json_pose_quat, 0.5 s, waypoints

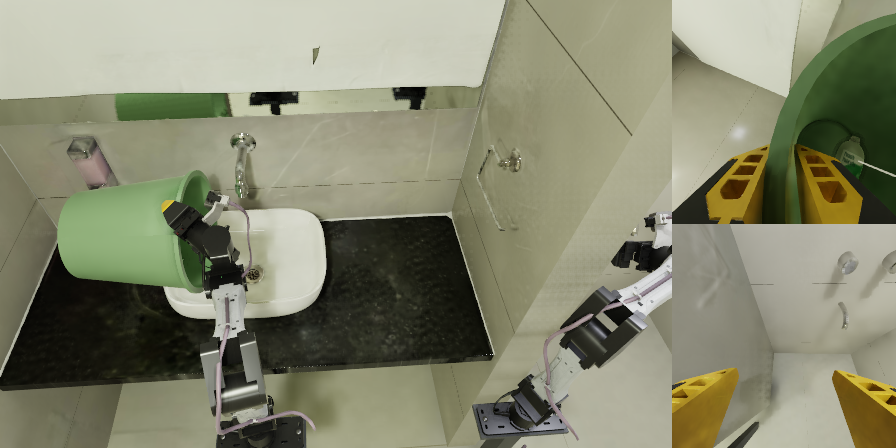R 274 -586 318, 84 2 -55, 0 -100 -3, 94. L 378 481 416, 64 71 27, 42 -4 -90, 19. Camera -361 159 1172, 66 -4 -75, -7 -100 0
{"right": {"position": [0.274, -0.586, 0.318], "rotation": [0.013, -0.880, 0.005, -0.474], "gripper": 0.094}, "left": {"position": [0.378, 0.481, 0.416], "rotation": [0.684, -0.592, 0.115, -0.410], "gripper": 0.019}}

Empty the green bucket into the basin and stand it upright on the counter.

{"left": {"position": [0.403, 0.452, 0.397], "rotation": [0.720, -0.504, 0.222, -0.422], "gripper": 0.000}}
